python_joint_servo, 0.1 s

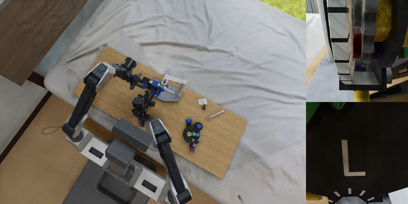R joints 55 155 -97 -43 -54 10, 425 83 100, 90 1 -44, 2 -100 4, 24. L joints -7 133 -88 12 -56 72, 432 135 128, 4 -86 -50, -100 -5 1, 14. Camera 148 -81 1229, 20 11 -97, 49 -87 0
right.servo_j([0.957, 2.700, -1.690, -0.757, -0.941, 0.171])
right.gripper.move(0.024)
left.servo_j([-0.124, 2.327, -1.533, 0.210, -0.986, 1.250])
left.gripper.move(0.014)

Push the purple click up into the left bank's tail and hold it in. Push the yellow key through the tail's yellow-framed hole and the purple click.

right.servo_j([0.957, 2.699, -1.688, -0.757, -0.941, 0.171])
right.gripper.move(0.000)
left.servo_j([-0.150, 2.332, -1.537, 0.219, -1.002, 1.255])
left.gripper.move(0.000)
